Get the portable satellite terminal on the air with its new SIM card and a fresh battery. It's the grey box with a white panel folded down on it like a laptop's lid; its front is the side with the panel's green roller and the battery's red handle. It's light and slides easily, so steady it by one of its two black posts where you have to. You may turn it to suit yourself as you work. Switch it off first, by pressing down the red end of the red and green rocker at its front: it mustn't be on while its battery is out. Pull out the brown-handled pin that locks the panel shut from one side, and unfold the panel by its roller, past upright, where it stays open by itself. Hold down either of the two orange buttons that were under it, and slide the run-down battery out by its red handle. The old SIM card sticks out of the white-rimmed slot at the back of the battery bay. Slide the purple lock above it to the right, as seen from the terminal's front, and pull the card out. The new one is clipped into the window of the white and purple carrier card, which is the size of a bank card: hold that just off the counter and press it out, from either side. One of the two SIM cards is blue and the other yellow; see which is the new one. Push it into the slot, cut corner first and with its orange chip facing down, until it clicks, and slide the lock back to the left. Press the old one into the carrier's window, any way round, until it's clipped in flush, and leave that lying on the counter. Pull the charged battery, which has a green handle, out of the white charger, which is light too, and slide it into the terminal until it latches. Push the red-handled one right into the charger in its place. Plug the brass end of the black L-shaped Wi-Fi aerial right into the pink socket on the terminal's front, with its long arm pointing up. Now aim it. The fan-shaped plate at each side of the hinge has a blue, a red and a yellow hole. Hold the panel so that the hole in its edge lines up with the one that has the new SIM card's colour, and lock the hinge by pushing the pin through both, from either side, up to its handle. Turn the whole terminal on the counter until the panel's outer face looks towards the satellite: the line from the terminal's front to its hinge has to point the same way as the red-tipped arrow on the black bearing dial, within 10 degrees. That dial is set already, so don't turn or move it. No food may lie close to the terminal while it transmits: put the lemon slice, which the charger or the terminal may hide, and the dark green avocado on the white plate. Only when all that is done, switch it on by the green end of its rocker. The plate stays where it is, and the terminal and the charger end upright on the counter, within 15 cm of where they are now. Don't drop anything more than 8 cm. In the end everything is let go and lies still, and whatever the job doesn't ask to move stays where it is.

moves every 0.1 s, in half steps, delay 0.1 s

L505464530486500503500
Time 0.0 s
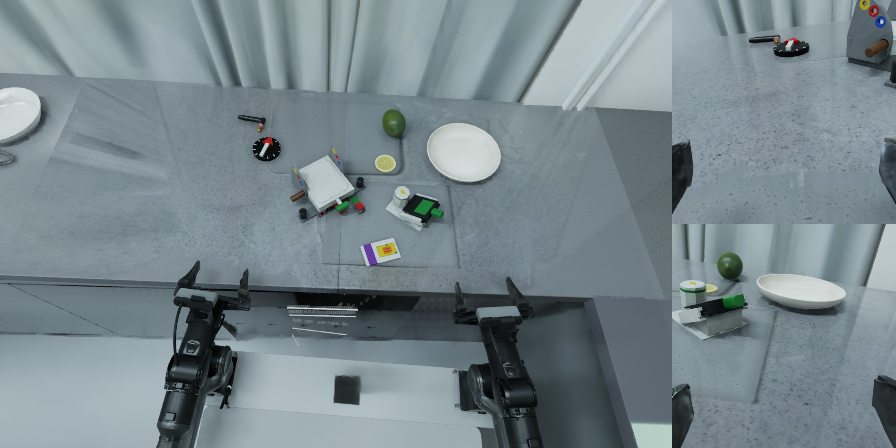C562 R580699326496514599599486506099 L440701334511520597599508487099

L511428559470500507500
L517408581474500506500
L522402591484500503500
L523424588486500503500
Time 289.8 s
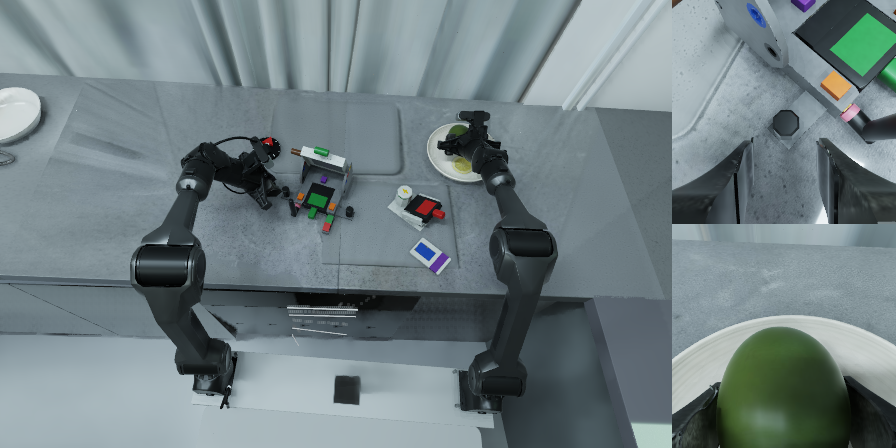C562 R586709433499560580600499502061 L465702387551582527544502410031

R502504500 L515426491504488496500
R500504500500500500518 L523418488508486497496
R500504498500500500518 L529420484508484497500
R501488492500500500512 L537432481508476495492
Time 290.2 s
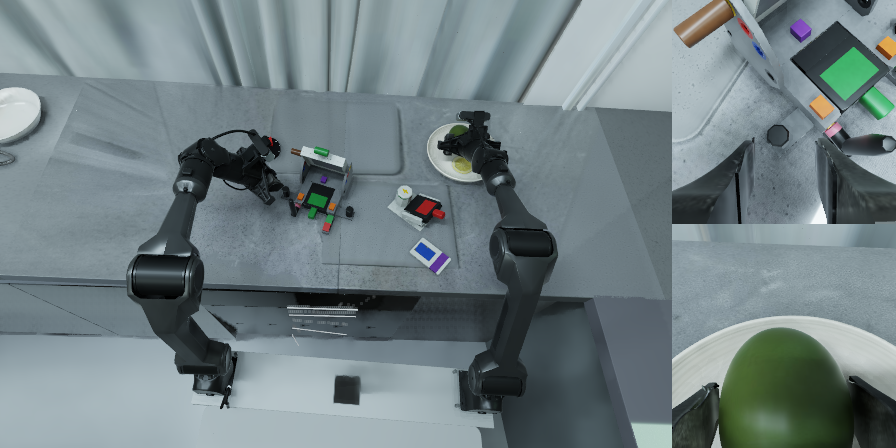C562 R586709433499560580600499502073 L467692385550581531551501414029

R501472486 L543442480509470493494
R500456480 L550458480513462491493
R500444478 L552474480515456491495
R500442474 L555484481517454491493
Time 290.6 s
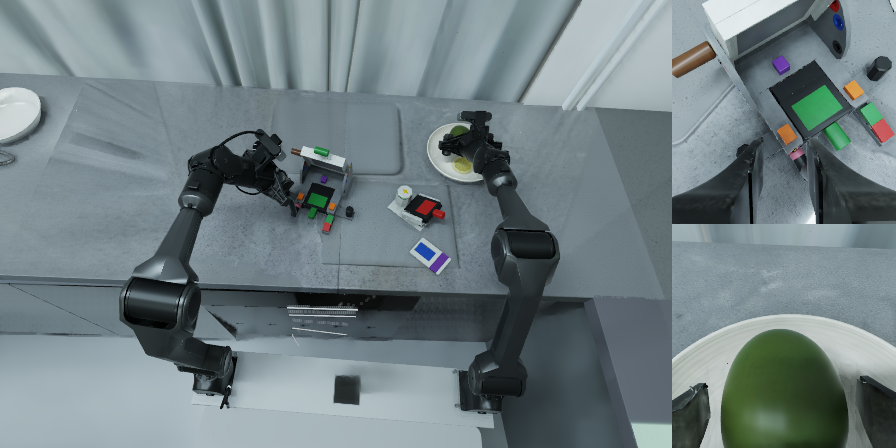C562 R586706431499560580600499502080 L475685379548579539564500423020

R500446474 L553488486517452491495
R501450464 L553492489519452490493
R500452456 L553496491521452488495
R501450442 L548500498523460490495
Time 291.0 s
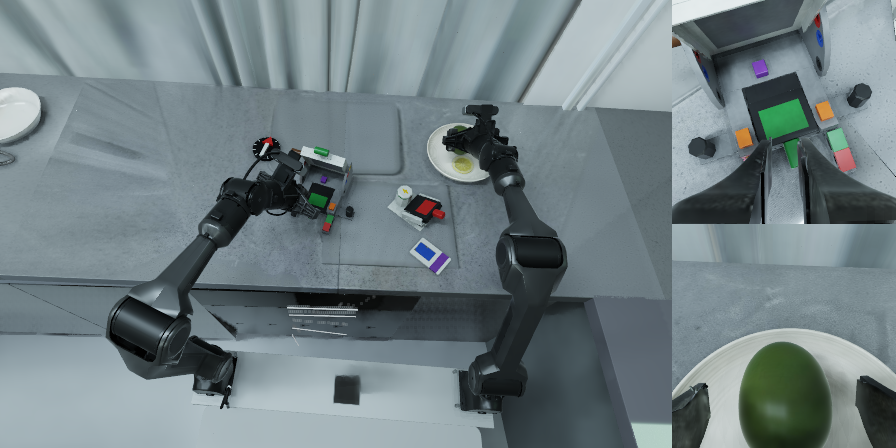C562 R586699428499559581600500502080 L483686373539577550579499439012

R502446434 L545500504525468490500
R502446432496500500500 L541498509525478492500
R502446432 L539504509524486494500
R502452432 L537514511522492496500
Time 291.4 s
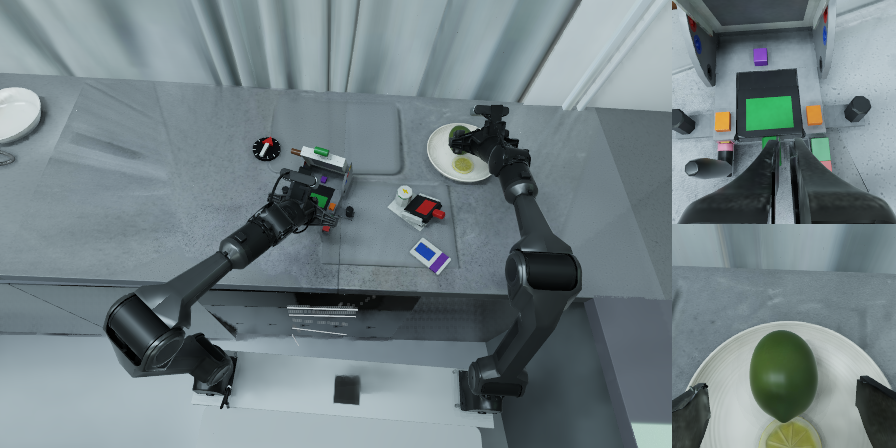C562 R586688417499559581600500502080 L489691369526574562593498463004

R501460436 L535522511520496498500
R500476452 L533516511518502500500
R500494474 L531518509516506501495
R501508488494500499500 L531518509516508503495
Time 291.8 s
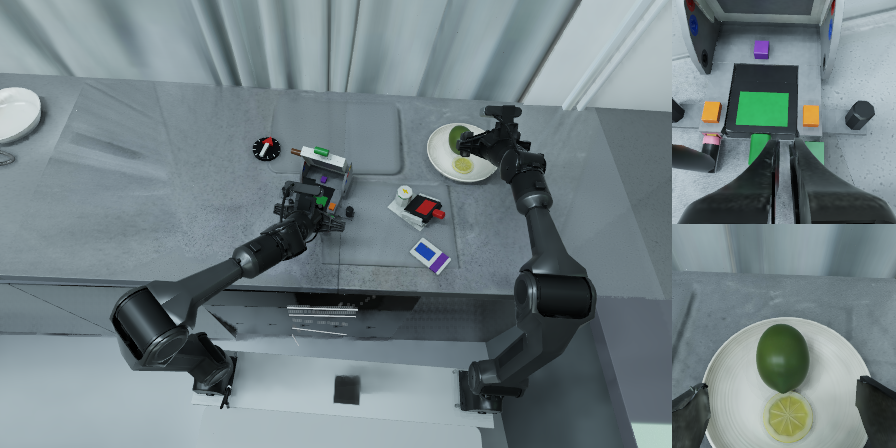C562 R586679409499558581600500502080 L491696369522570568596497472002

R500516496494500499500 L529522508514508503500
R500516498494500499500 L529518508512508505500
R500516498494500499500 L527514508512510505500
R500514498 L523510506513510507500
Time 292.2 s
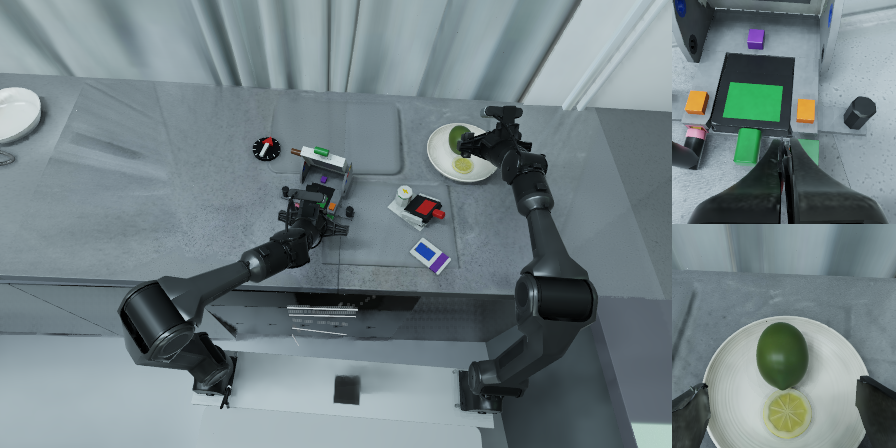C562 R587679408499559581600499502080 L493700368521569570597496476000

R500512498 L521510506513512507500
R500510500 L521510506511510507500
R498508502 L521510506511510507500
R498506502 L519506506511512509500
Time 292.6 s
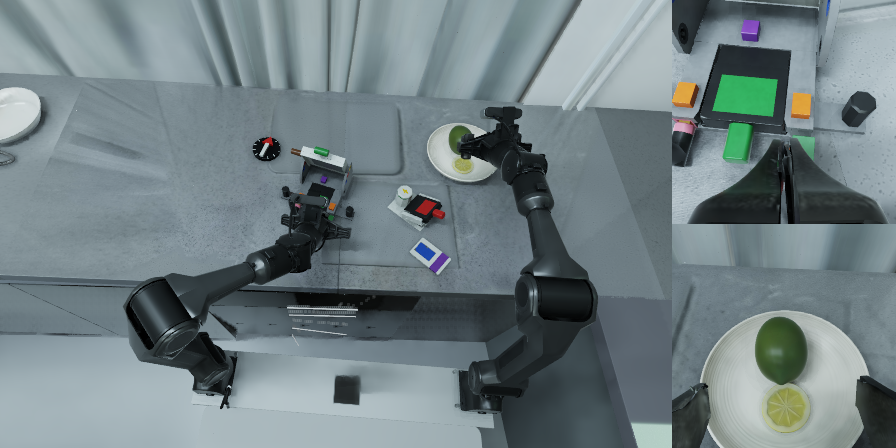C562 R587679407499560580600499502080 L494703368520568571597495477000

R498506502 L515500507511512509500
R498504502 L513496507511512509500
L513494507511512509500
L513494507511512511500
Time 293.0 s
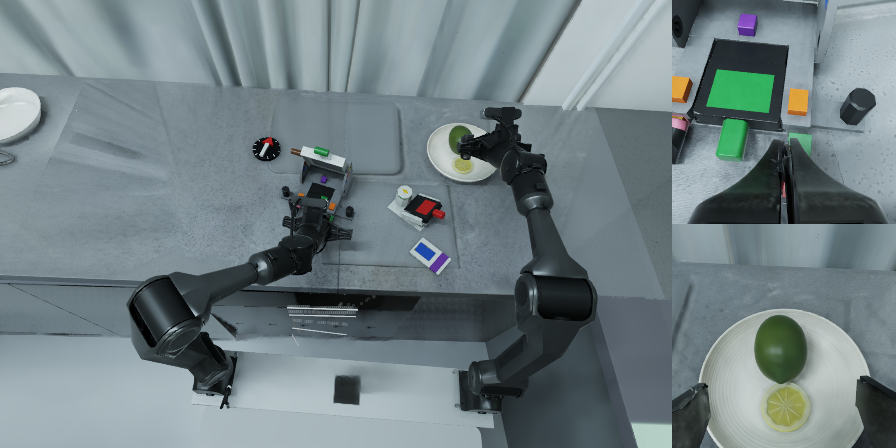C562 R587680407499560580600499502080 L494704368520568571597494478000

L513494507511514511500
L511494507509512509500
L506492505506508505500
L502494504504504504500
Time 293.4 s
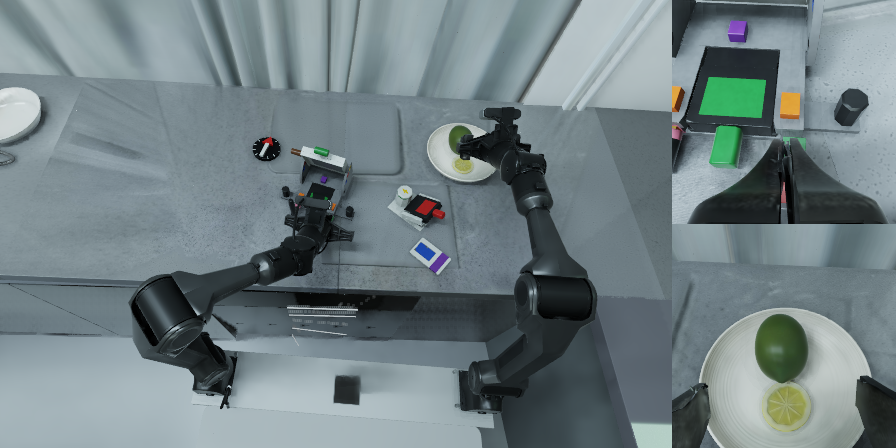C562 R587680407499561580600499502080 L496704369522566572596497473000

L500496504
L500496502
hold
hold
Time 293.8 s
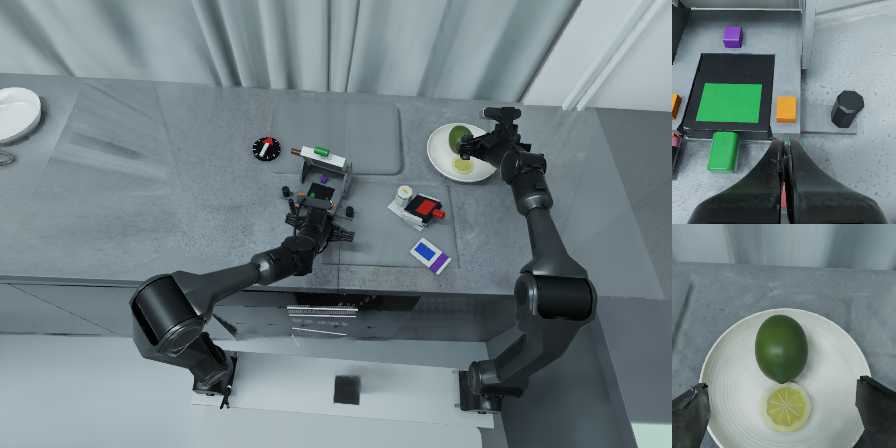C562 R587680407499560580600499502080 L496704369522566572596499471000

L502510506502500500500
L505522510502502498500
L505528512
L501526508
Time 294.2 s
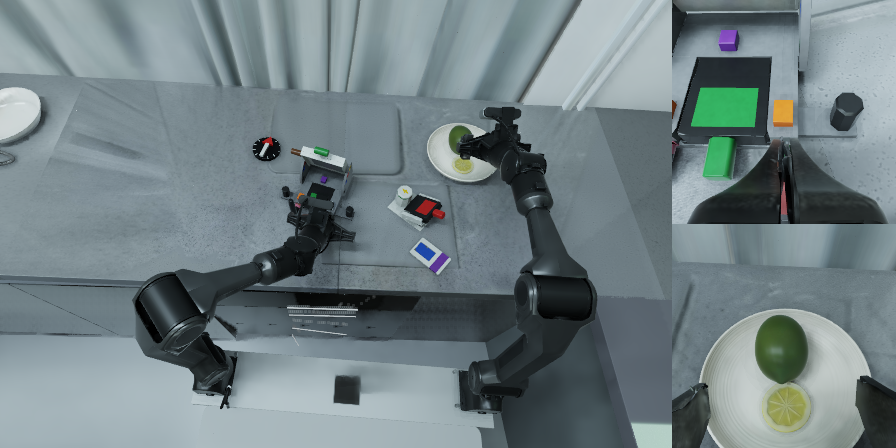C562 R587680407499560580600499502080 L498705370524565573595499470000

L495522506
L488520505
L486520505
L486522503
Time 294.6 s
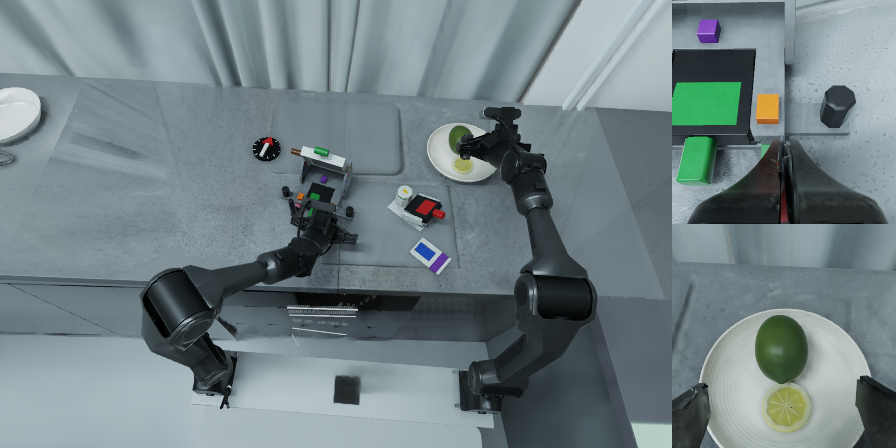C562 R587680407499560580600499502080 L499709370526564572595498468000

L486522503
L486520503
L484516503
L484514503
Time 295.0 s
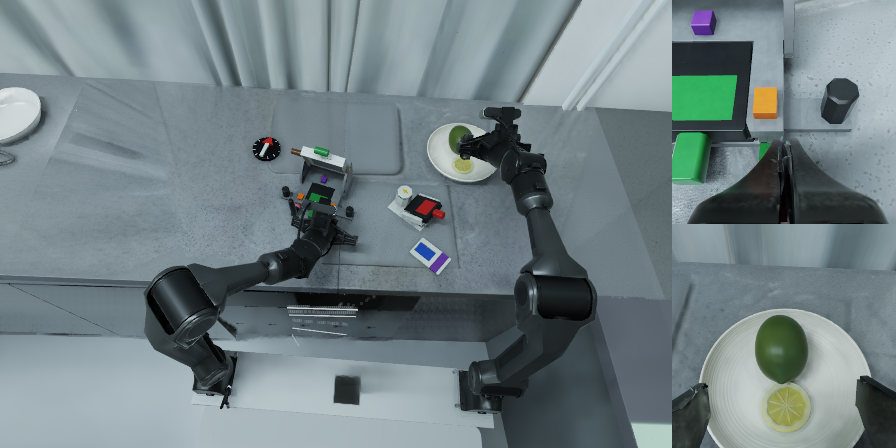C562 R587680407499560580600499502080 L500711370526564572594498467000

L482512502498494500500
L482512502498494500500
L482512502498494502500
L482512502498494502500
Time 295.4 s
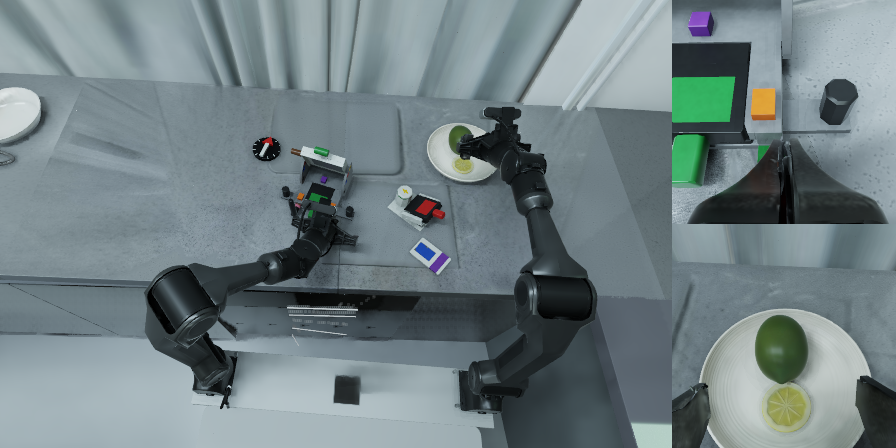C562 R587680407499560580600499502080 L500711370527563572594498467000

L484512501498494502500
L484510499498494502500
L484510499498494502500
L484484499498496502500
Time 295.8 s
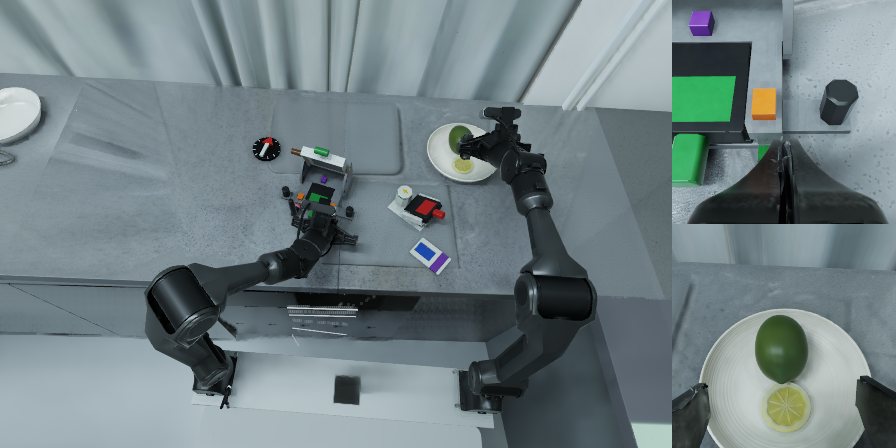C562 R587680407499560580600499502080 L500711370527563572594497467000

L484460497
L480436478
L483414459
L487394443
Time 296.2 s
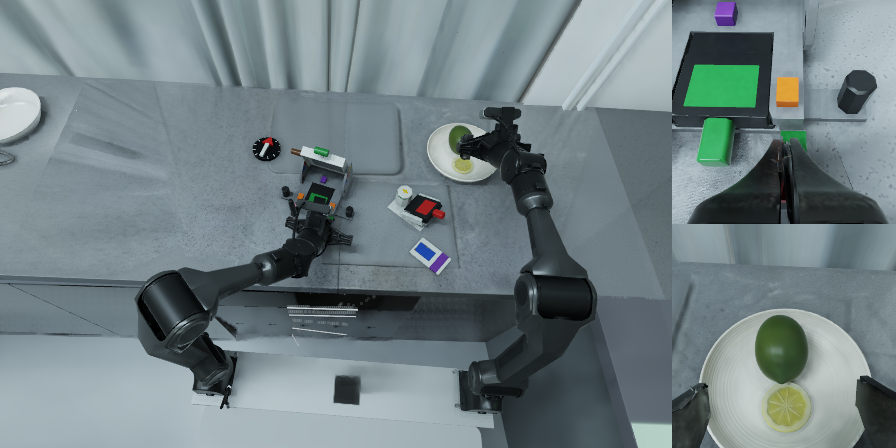C562 R587680407499560580600499502080 L495708368523567571596499471000

L492390430504504498500
L502418452504504496500
L512446477504506496500
L522466494505508494500
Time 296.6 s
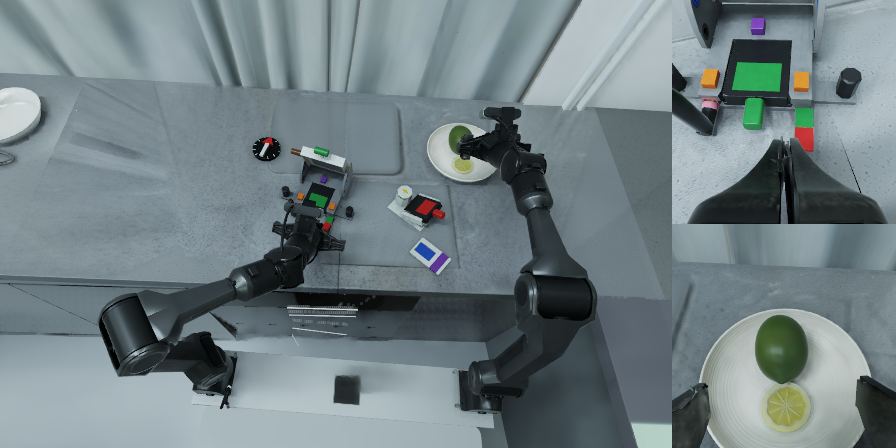C562 R587680407499560580600499502080 L490696359519567571597501474000

L528470500507510493500
L528470502507510493500
L528470502507510493500
L524474502507508493500
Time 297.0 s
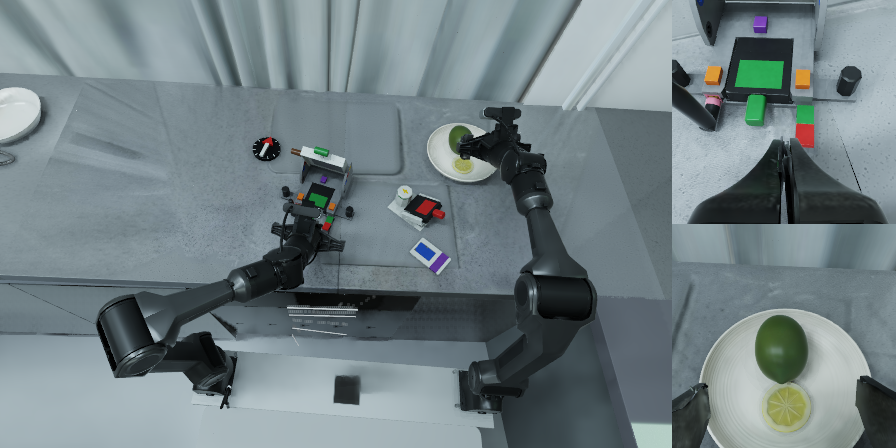C562 R587680407499560580600499502080 L490695358519567571597500474000

L518482502506508496500
L512490501504506498500
L508494501
L504498502
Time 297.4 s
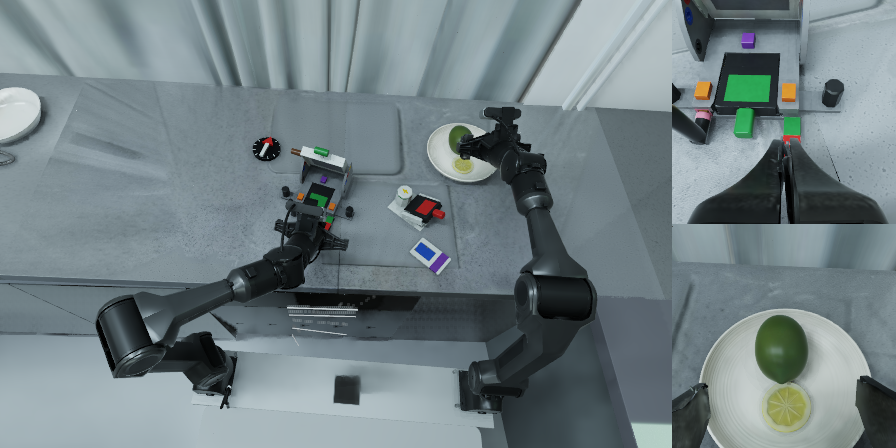C562 R587680407499560580600499502080 L492693359522565572596499471000

hold
hold
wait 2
L500502500500500500540
L500502500500500500540
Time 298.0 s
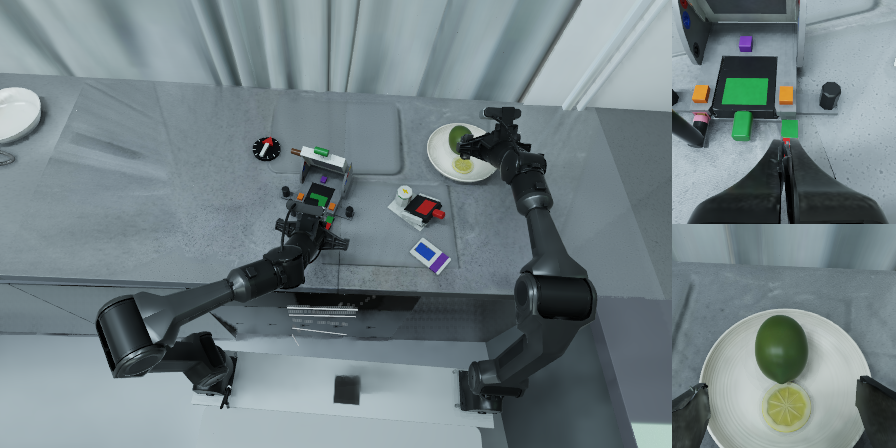C562 R587680407499560580600499502080 L493692359523565573596499470005

L498502500500500500534
L498502500498498500515
hold
hold
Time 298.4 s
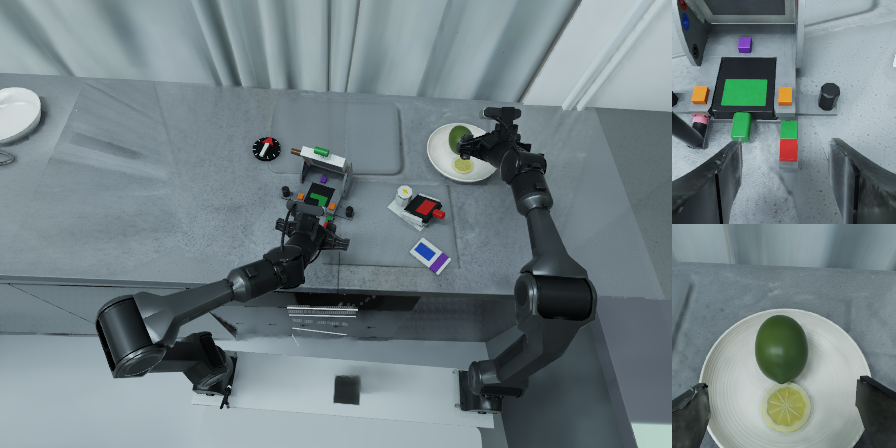C562 R587680407499560580600499502080 L493692359524565573595499470044

hold
hold
hold
hold
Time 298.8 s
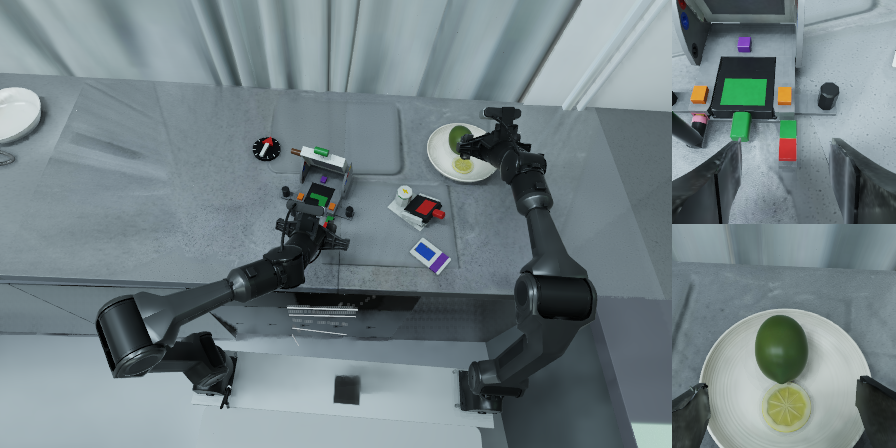C562 R587680407499560580600499502080 L493692359524565572595498470044

hold
hold
hold
hold
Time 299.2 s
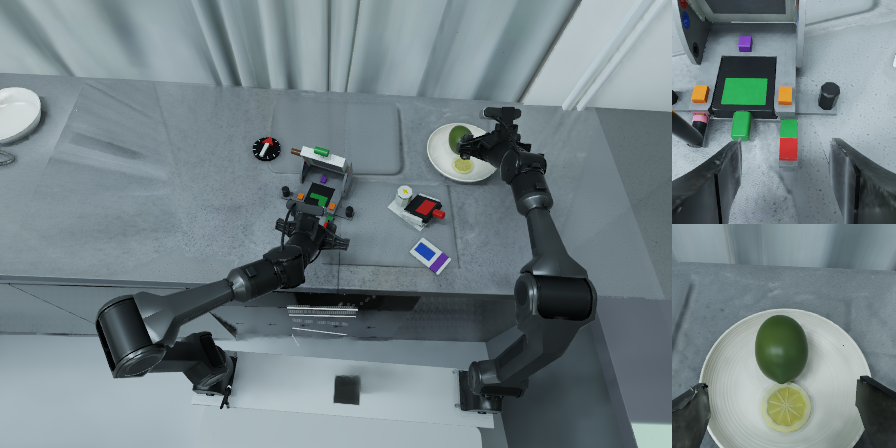C562 R587680407499560580600499502080 L493692359523565572596498471044

hold
hold
hold
hold
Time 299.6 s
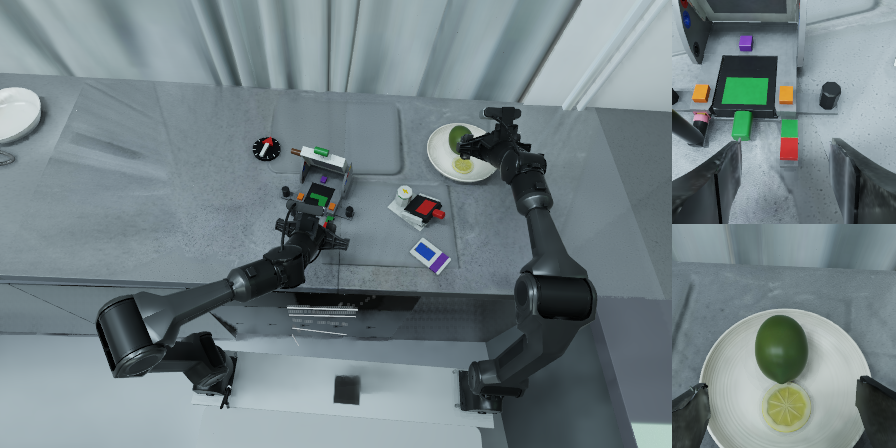C562 R587680407499560580600499502080 L493692359523565572596499471044

hold
hold
hold
hold
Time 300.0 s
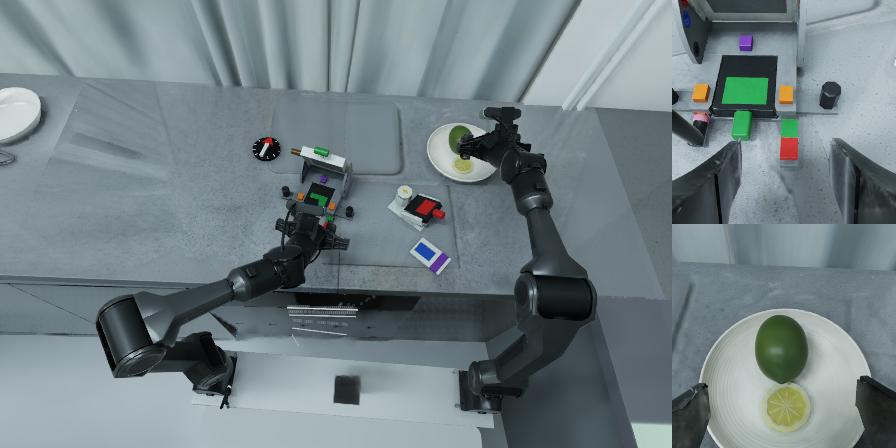C562 R587680407499560580600499502080 L493692359523565572596499471044

hold
hold
hold
hold
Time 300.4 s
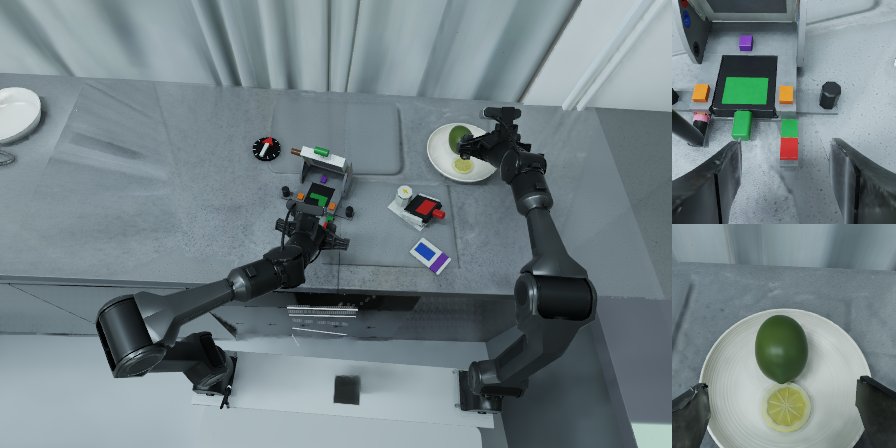C562 R587680407499560580600499502080 L493692359523565572596499471044

done
